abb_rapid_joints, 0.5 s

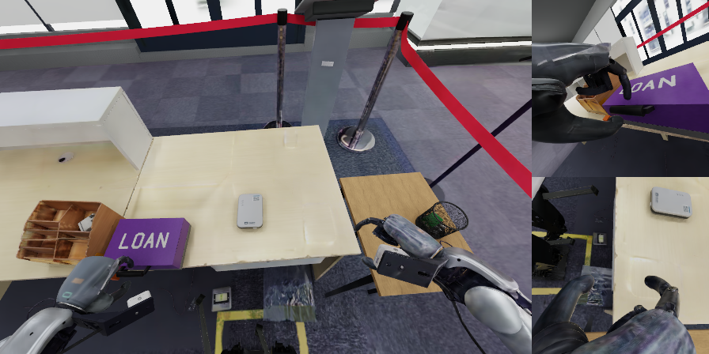R joints -5 -44 23 -100 17 10 -8, 359 -247 171, 12 58 -80, 98 4 17, 60, tips 73 75 133, 63 152 132, 38 110 68, 21 117 74, -1 120 70. L joints 0 49 -41 -102 -49 7 23, 327 340 87, 30 -1 -95, -95 2 -30, 31, tips 54 -102 134, 42 -144 136, 17 -116 74, -1 -125 83, -22 -128 77. Camera 227 -33 638, 58 1 -82, -3 -100 -3
T_ROB_R: MoveAbsJ [-5.3,-44.1,23.0,-99.6,17.2,9.9,-8.3], vmax, fine, tool0;
T_ROB_R: g_MoveTo 59.9;
T_ROB_R: Set_thumb [72.6,74.6,133.4];
T_ROB_R: Set_index [62.5,151.7,132.1];
T_ROB_R: Set_middle [37.6,110.3,68.4];
T_ROB_R: Set_ring [20.7,116.8,74.2];
T_ROB_R: Set_little [-0.8,120.1,69.9];
T_ROB_L: MoveAbsJ [0.2,49.1,-40.8,-101.7,-48.7,6.9,23.0], vmax, fine, tool0;
T_ROB_L: g_MoveTo 31.3;
T_ROB_L: Set_thumb [54.1,-101.6,134.2];
T_ROB_L: Set_index [42.4,-144.3,136.2];
T_ROB_L: Set_middle [16.9,-115.5,74.4];
T_ROB_L: Set_ring [-0.7,-124.6,83.5];
T_ROB_L: Set_little [-22.3,-128.0,77.3];

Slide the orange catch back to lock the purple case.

T_ROB_R: g_MoveTo 63.7;
T_ROB_R: Set_thumb [72.6,75.4,133.3];
T_ROB_R: Set_index [62.5,151.6,132.1];
T_ROB_L: MoveAbsJ [13.3,57.1,-29.5,-104.0,-37.3,19.9,18.4], vmax, fine, tool0;
T_ROB_L: g_MoveTo 36.0;
T_ROB_L: Set_thumb [54.1,-102.4,133.9];
T_ROB_L: Set_index [42.3,-143.9,136.1];
T_ROB_L: Set_middle [16.9,-115.6,74.3];
